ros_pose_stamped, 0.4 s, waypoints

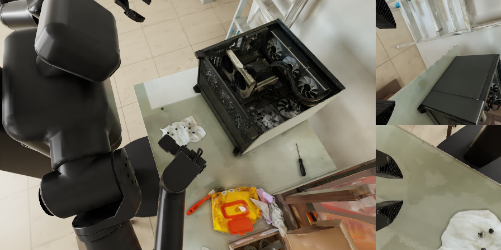R 195 -168 72, -7 9 -99, 86 51 -1, 35. L 265 544 258, 71 -40 -58, -49 -87 -1, 105. Camera 154 -323 952, 12 36 -92, 94 -33 0
right_pose: {position: {x: 0.1954, y: -0.1683, z: 0.0723}, orientation: {x: -0.493, y: -0.868, z: -0.020, w: 0.050}}
right_gripper: {position: 0.0352}
left_pose: {position: {x: 0.2646, y: 0.5436, z: 0.2585}, orientation: {x: 0.860, y: -0.226, z: 0.444, w: 0.113}}
left_gripper: {position: 0.1052}

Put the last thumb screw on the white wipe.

right_pose: {position: {x: 0.2032, y: -0.2509, z: 0.1015}, orientation: {x: -0.576, y: -0.817, z: -0.001, w: -0.001}}
right_gripper: {position: 0.0355}
